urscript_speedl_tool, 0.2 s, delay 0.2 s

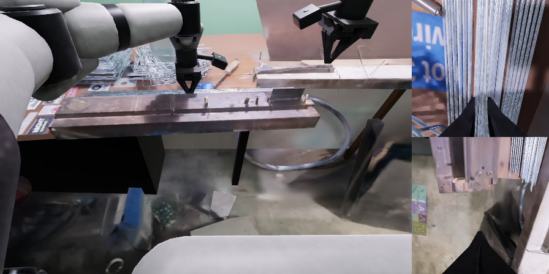R 290 215 464, 0 100 0, -6 0 100, 0. L -50 349 533, 1 100 1, 12 1 -99, 12. Base. Camera 369, 0 72 70, 100 0 0

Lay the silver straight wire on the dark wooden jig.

speedl(in_tool([0.000, 0.000, 0.000, 0.00, 0.00, 0.00]), a=5) # right
rq_move(255) # right
speedl(in_tool([0.000, 0.000, 0.000, 0.00, 0.00, 0.00]), a=5) # left
rq_move(255) # left
set_base([0.000, 0.000, 0.00])
